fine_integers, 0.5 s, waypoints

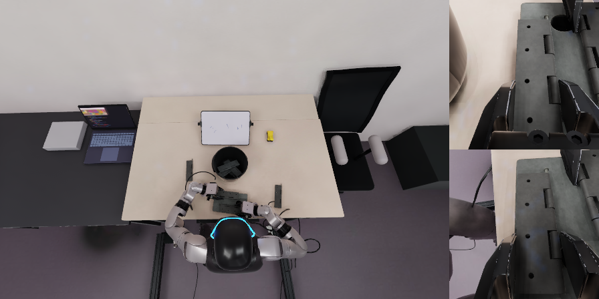R 166 -34 29, 14 83 -53, 98 -17 -1, 37. L 246 34 31, -13 -84 -53, -99 16 -1, 37. Camera 48 17 1081, 40 0 -92, -4 -100 -1
16613,-3402,2924,-17728,-14792,-9673,3693,24602,3438,3126,14510,-17210,8142,3723

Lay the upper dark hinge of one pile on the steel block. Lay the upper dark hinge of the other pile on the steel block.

16403,-3140,2767,-17693,-14760,-9575,5128,24460,3487,2812,14517,-16996,8059,5132
